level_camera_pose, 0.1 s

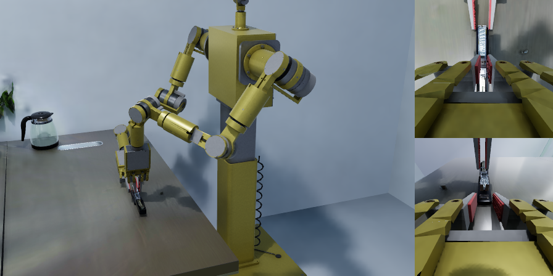R -301 855 1754, 27 40 -87, -95 0 -30, 28. L -271 816 1670, -9 95 29, 95 -1 30, 11. Base. Camera 872, 0 34 94, 100 0 0
R425714689527540413405500470028 L432704667491595529595499530011 B500500500

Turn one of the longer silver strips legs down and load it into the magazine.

R425714689527540413405500470017 L432704667491595529595499530005
